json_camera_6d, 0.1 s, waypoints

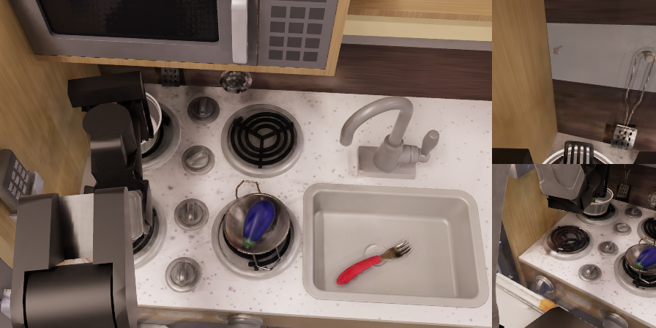R -189 -95 945, -16 -76 63, 99 -14 7, 30. Camera 870, 0 -47 -88
{"arm": {"position": [-0.189, -0.095, 0.945], "rotation": [-0.032, -0.634, -0.773, 0.987, -0.141, 0.074], "gripper": 0.030}}

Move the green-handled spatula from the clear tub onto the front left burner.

{"arm": {"position": [-0.189, -0.100, 0.940], "rotation": [-0.028, -0.612, -0.790, 0.987, -0.141, 0.074], "gripper": 0.020}}
